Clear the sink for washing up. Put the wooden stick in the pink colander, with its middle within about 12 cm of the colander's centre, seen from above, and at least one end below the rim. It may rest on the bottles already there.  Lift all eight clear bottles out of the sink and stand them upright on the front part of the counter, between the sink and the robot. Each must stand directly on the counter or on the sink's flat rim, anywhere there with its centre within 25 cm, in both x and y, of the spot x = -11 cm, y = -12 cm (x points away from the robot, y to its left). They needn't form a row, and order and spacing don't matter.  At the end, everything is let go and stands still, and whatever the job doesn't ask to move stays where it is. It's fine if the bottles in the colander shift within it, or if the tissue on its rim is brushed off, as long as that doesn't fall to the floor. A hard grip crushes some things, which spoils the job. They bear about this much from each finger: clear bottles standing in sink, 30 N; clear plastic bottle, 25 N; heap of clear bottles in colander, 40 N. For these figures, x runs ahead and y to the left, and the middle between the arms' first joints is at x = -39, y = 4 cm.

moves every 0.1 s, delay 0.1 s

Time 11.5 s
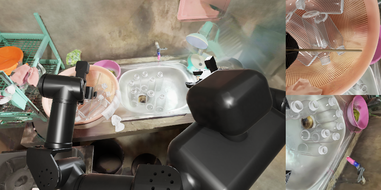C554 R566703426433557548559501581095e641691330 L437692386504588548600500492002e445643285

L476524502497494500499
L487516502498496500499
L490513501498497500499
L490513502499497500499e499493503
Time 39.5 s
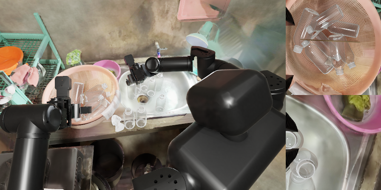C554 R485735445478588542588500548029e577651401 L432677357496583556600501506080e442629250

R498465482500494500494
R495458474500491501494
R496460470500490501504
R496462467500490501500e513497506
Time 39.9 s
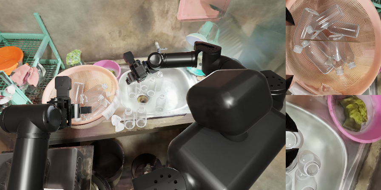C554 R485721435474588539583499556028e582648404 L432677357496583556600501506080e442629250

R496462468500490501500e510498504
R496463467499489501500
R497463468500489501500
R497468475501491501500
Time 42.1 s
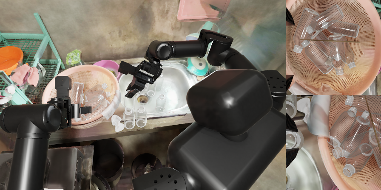C554 R483701395453588503504499600028e586638408 L432677357496583556600501506080e442629250

R498505480499484501500
R499510484500486500500
R501511490500492499500
R501508496
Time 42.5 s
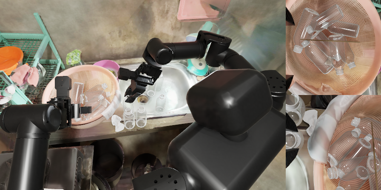C554 R482704388454588494485500599028e584638408 L432677357496583556600501506080e442629250

R500505500500500500507
R501503499
R500501499500500500514
R500500500500500500514
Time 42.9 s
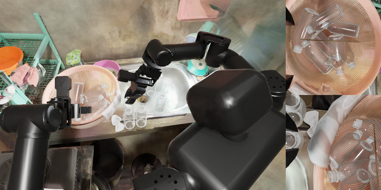C554 R482705388454588494485500599031e584638407 L432677357496583556600501506080e442629250

R500493500500500500519
R500487500500500500512
R499474501500500501509
R499465501500500501505
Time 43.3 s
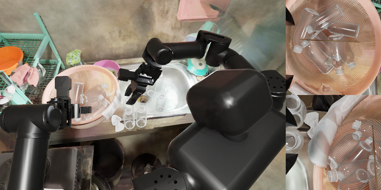C554 R483700387454589493485500599050e584636408 L432677357496583556600501506080e442629250

R498476503e499483502
R498492503e499490501
R501501501
hold
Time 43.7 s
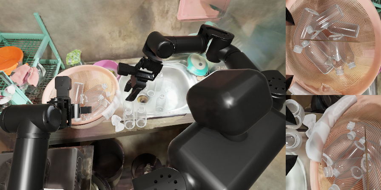C554 R483694388453588493485500599052e584632408 L432677357496583556600501506080e442629250

hold
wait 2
R502502515500502499500
R504504530500504498500
R506505538500506498500
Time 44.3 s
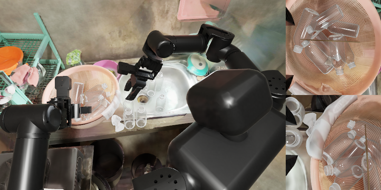C554 R483695393454589494488500599052e585632409 L432677357496583556600501506080e442629250

R506508536500506498500
R506512535500505498500
R506513534500505498500
R505514534500506498500
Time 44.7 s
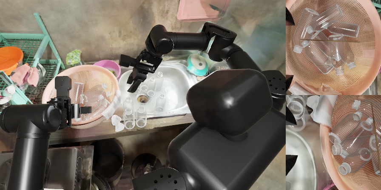C554 R485698406456590497494500600052e586631409 L432677357496583556600501506080e442629250

R505516533500505498500
R506518532500505498500
R506518531500505498500
R506519531500505498500
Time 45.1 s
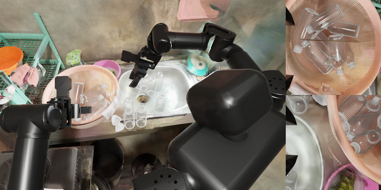C554 R487705421458591500502500600052e586632409 L432677357496583556600501506080e442629250

R505519531500505498500
R506520531500505498500
R506520531500505498500
R506519530500505498500
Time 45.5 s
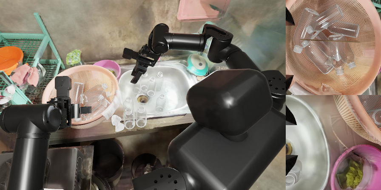C554 R489713434460592503508500600052e584633408 L432677357496583556600501506080e442629250

R506519531500505498500
R506519531500504498500
R506518529500504498500
R504512519500503499500
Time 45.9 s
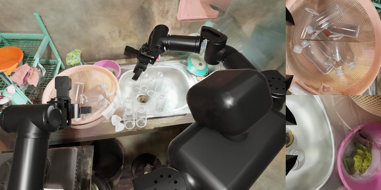C554 R491719444462592505513500599052e580635407 L432677357496583556600501506080e442629250

R504510515500503499500
R504510515500503499500
R504510514
R503508512500502499500
